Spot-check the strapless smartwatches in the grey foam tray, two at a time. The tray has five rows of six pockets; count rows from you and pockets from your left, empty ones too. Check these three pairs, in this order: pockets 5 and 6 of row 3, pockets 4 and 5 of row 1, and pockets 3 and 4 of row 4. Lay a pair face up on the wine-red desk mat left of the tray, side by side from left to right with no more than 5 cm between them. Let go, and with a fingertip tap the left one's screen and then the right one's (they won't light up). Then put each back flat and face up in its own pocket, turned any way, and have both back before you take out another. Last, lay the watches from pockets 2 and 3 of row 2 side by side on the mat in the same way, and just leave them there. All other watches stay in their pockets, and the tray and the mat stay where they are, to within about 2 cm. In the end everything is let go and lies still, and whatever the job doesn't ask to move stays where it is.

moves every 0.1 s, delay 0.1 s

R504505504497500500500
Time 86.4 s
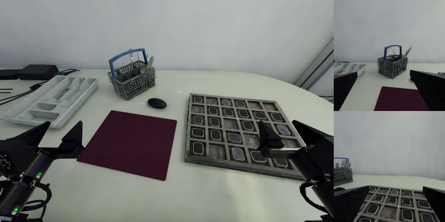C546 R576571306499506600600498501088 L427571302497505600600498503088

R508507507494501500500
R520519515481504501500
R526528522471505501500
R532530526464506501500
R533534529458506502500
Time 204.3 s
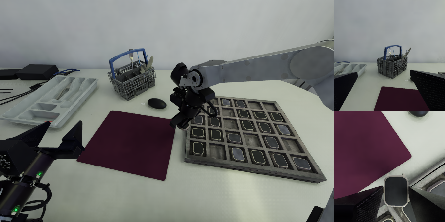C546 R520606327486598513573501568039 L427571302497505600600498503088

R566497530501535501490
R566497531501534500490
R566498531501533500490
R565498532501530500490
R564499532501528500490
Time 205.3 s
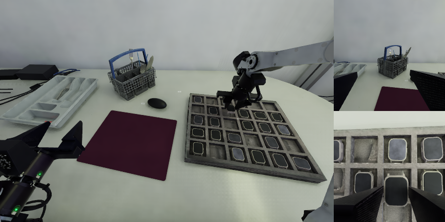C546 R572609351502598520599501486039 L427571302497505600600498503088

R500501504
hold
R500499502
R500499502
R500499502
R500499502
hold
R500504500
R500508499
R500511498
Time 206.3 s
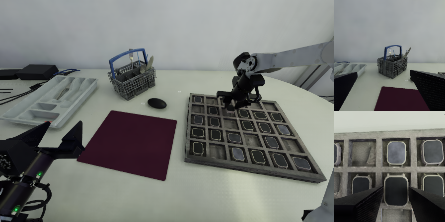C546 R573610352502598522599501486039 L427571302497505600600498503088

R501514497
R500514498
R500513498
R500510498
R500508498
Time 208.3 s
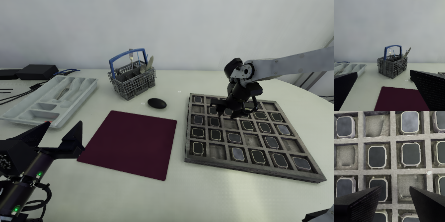C546 R561608335502598520599501483046 L427571302497505600600498503088

R471500458
R481502473
R488502482
R494501492
R497499496
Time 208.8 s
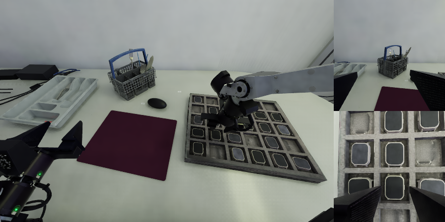C546 R551609320502598520599501485046 L427571302497505600600498503088

R498498500
R499498500
R499498500
R499498500
hold
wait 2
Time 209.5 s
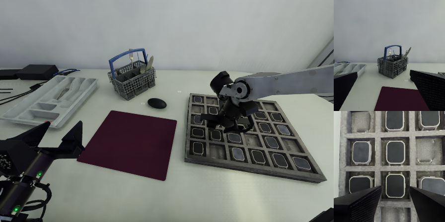C546 R550609320502598520599501485046 L427571302497505600600498503088

hold
R500508499
R500515499
R500519497
R500519497
R500516497
R501513498
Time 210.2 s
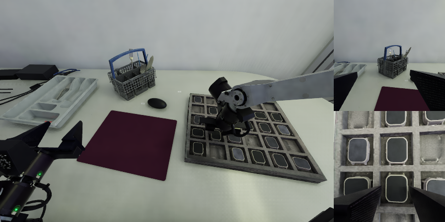C546 R550614320502598522599501485046 L427571302497505600600498503088

R501509498
R501506499
R500502500499500500483
R500500500500500500483
R500499501500500500490
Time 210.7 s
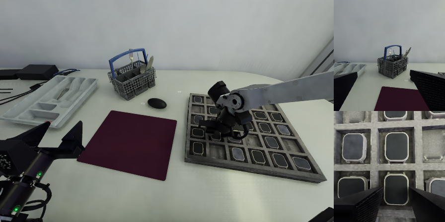C546 R550617320502598521599501485039 L427571302497505600600498503088

R500500500500500500491
R500500500499500500491
hold
R500495501
R500491501
R499485502
R499482503
R486475502502494501490
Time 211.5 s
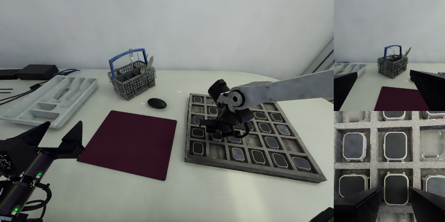C546 R550615319503598519599500485039 L427571302497505600600498503088

R474472499501489501490
R450479495501476501490
R436488494501465501490
R430496491500460501490
R435500491499460501490
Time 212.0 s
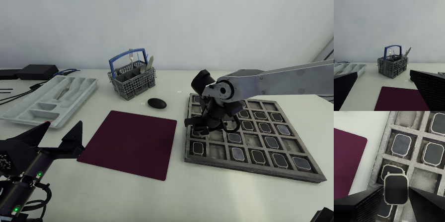C546 R532606317495598521598501521039 L427571302497505600600498503088

R439501491499461501490
R440500492500461501490
R439500492500460500490
R439500493500461500490
R436504493499461501490
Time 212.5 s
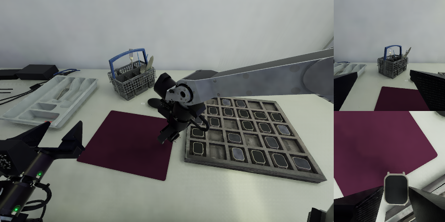C546 R504606313483598513561500579039 L427571302497505600600498503088

R434507492499461501490
R443519493499468500490
R452529495499474500490
R473532497499483500490
R487529498499490500490
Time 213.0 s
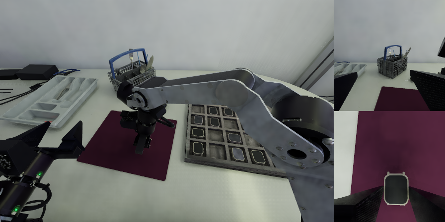C546 R479613310479598502509500600039 L427571302497505600600498503088

R496521499499496500490
R498515500
R499511499
R500508499
R501505498
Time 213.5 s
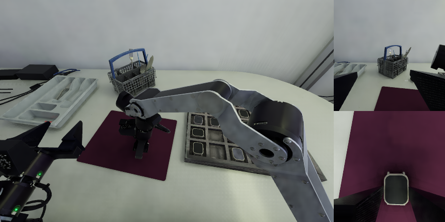C546 R476620310479598501504500600039 L427571302497505600600498503088

R501503499
hold
hold
hold
hold
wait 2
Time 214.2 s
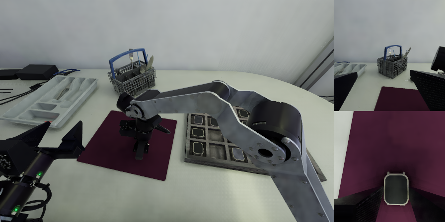C546 R476621310479598500503501600039 L427571302497505600600498503088

hold
R500500500500500500514
R500500500500500499507
R500495500
R500489500
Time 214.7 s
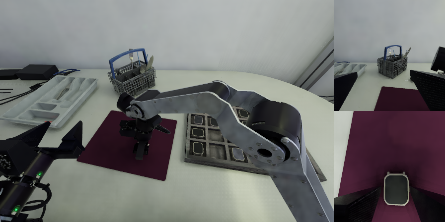C546 R477621310479598499503501600047 L427571302497505600600498503088

R503474501
R507463502
R529461506501502502500
R548465509502503502500
R568481508501505500500
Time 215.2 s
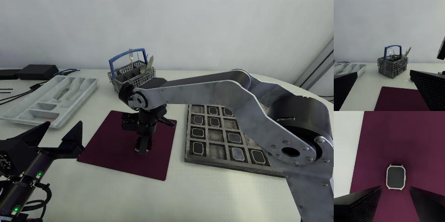C546 R483611310479598499503502600045 L427571302497505600600498503088

R573492505500505500500
R574497503499505500500
R574498503499506499500
R572497504500507500500
R572497504501506500500
